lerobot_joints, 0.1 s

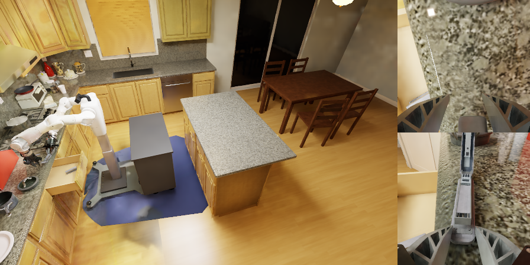R joints -3 -79 -25 -77 84 3 13, 442 259 7, 12 86 -50, 99 -14 -1, 27. L joints 145 53 -99 -55 129 24 69, 475 452 59, 0 0 -100, 99 -17 0, 36. Camera -608 2021 1444, -22 -74 -64, -96 28 0
{"right_j1.pos": -3.4, "right_j2.pos": -78.7, "right_j3.pos": -24.9, "right_j4.pos": -77.4, "right_j5.pos": 83.6, "right_j6.pos": 3.1, "right_j7.pos": 13.3, "right_grip.pos": 32, "left_j1.pos": 145.3, "left_j2.pos": 53.5, "left_j3.pos": -99.3, "left_j4.pos": -54.8, "left_j5.pos": 129.4, "left_j6.pos": 24.5, "left_j7.pos": 68.8, "left_grip.pos": 43}

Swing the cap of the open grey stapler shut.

{"right_j1.pos": -3.3, "right_j2.pos": -78.6, "right_j3.pos": -25.0, "right_j4.pos": -77.5, "right_j5.pos": 83.7, "right_j6.pos": 3.4, "right_j7.pos": 13.0, "right_grip.pos": 0, "left_j1.pos": 148.8, "left_j2.pos": 53.2, "left_j3.pos": -99.9, "left_j4.pos": -49.3, "left_j5.pos": 128.9, "left_j6.pos": 27.2, "left_j7.pos": 70.0, "left_grip.pos": 24}
